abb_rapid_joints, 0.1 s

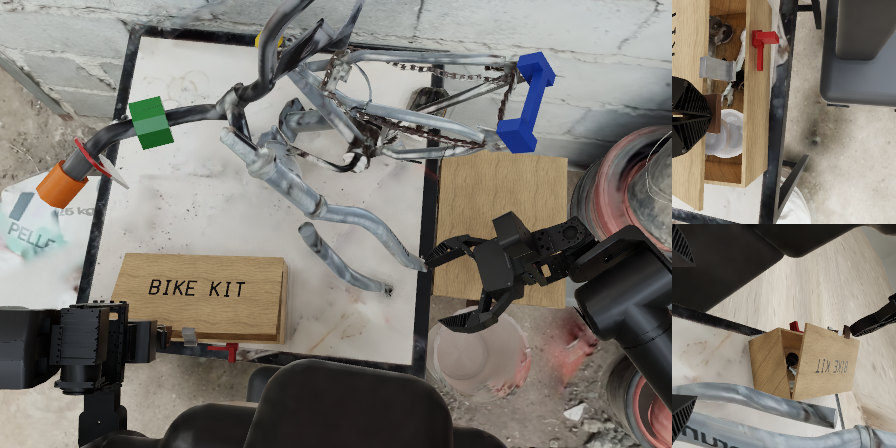R joints -4 -62 17 -129 -36 33 76, 244 -119 185, -35 81 -47, 92 20 -33, 94. L joints -100 116 -106 -156 -22 -45 -81, 148 294 187, 10 1 -99, -7 100 0, 0. Camera 155 13 1051, 22 2 -98, 9 -100 0
T_ROB_R: MoveAbsJ [-4.3,-62.2,16.7,-128.5,-36.4,33.5,75.5], vmax, fine, tool0;
T_ROB_R: g_MoveTo 94.4;
T_ROB_L: MoveAbsJ [-100.4,115.6,-105.8,-155.6,-21.7,-45.2,-81.0], vmax, fine, tool0;
T_ROB_L: g_MoveTo 0.0;

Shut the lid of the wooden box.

T_ROB_L: MoveAbsJ [-99.3,116.4,-108.5,-156.0,-25.4,-45.1,-79.4], vmax, fine, tool0;
